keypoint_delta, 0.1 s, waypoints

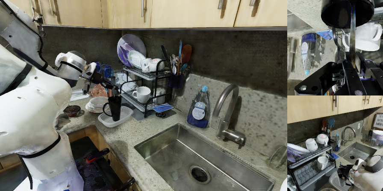R -162 319 817, 80 54 26, -31 0 95, 11. Camera 705, 1 41 91, 100 -3 0

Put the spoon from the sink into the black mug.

R494551490510473518516473496
